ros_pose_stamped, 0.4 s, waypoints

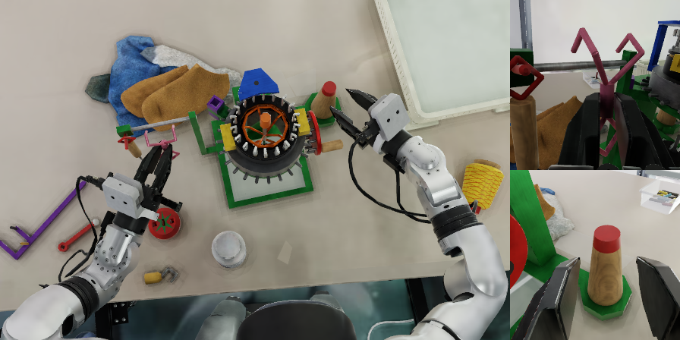R 424 -125 110, 74 62 -25, 65 -76 1, 41. L 333 168 171, 90 -42 12, -44 -89 11, 10. Camera 90 39 927, 26 -1 -96, -4 -100 0
right_pose: {position: {x: 0.4236, y: -0.1248, z: 0.1095}, orientation: {x: -0.743, y: -0.274, z: -0.574, w: 0.208}}
right_gripper: {position: 0.0412}
left_pose: {position: {x: 0.3327, y: 0.1684, z: 0.1714}, orientation: {x: 0.654, y: -0.111, z: 0.720, w: 0.203}}
left_gripper: {position: 0.0101}

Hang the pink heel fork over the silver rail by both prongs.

right_pose: {position: {x: 0.4236, y: -0.1250, z: 0.1094}, orientation: {x: -0.743, y: -0.274, z: -0.574, w: 0.208}}
right_gripper: {position: 0.0425}
left_pose: {position: {x: 0.3479, y: 0.1694, z: 0.1680}, orientation: {x: 0.654, y: -0.113, z: 0.721, w: 0.202}}
left_gripper: {position: 0.0000}
